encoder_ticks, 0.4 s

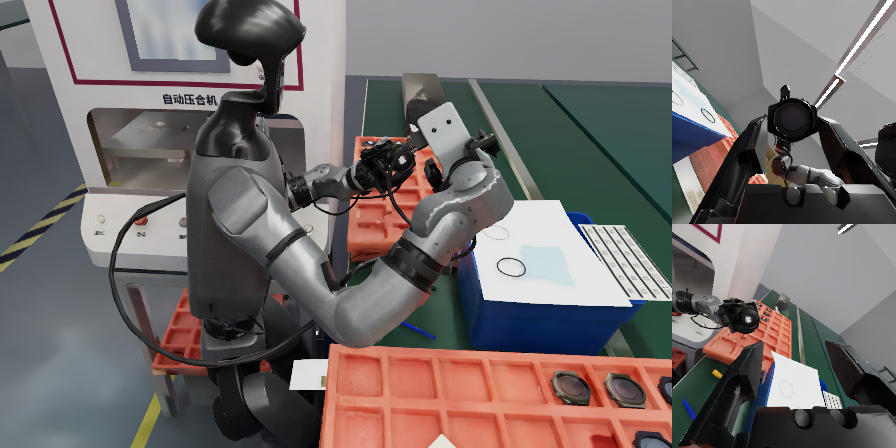R joints -51 -46 -6 -9 32 20 69, 305 -58 328, 23 97 -12, 82 -13 55, 66. L joints -11 20 13 -16 -102 51 -28, 263 69 254, 45 -67 59, -61 25 75, 51. Camera 33 -637 606, 14 82 -55, 99 -16 0
1468,1523,1983,1946,2408,2273,2838,66,1922,2277,2201,1867,889,2627,1730,51

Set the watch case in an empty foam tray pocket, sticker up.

1292,1679,2118,2086,2302,2124,2845,66,1629,2317,2168,2177,846,2744,1559,25
